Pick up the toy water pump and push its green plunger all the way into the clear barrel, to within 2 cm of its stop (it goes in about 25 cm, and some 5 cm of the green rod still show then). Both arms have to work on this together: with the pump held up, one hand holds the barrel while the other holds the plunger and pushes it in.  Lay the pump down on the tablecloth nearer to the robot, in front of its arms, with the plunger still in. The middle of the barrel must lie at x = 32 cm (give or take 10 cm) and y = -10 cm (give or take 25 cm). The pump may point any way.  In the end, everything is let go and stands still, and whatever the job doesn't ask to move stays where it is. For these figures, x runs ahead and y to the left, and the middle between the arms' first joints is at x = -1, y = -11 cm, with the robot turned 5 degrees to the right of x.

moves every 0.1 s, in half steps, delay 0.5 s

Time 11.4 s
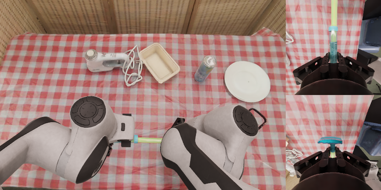C569 R526684280465594501498500400017e560550191 L479683282500600500499500400025e439550197

R465500490 L510494502
R468498490 L510494502
R468498490 L510494502
R468498490 L511494501
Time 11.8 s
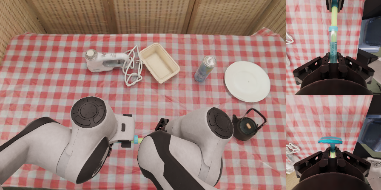C569 R515684280465594502497501400017e557550193 L478683282500600499499499400025e439550197

R468498490 L511494501
R468498490 L511494501
R470498489 L511494501
R481498493497502500540 L511494501
R493500498497502500540 L511494501
R496500498497502500540 L511494501
R503500500497502500538 L508496501
R506488500497502500530 L502514499
R511478501497502500521 L496532498
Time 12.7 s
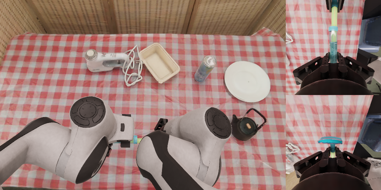C569 R515684280466594502497501400017e557550193 L478684282499600499499499400025e439550197

R520454499497502500513 L496566498
R530434495497500500505 L493596498
R546414489 L492624497
R559402486 L490638495
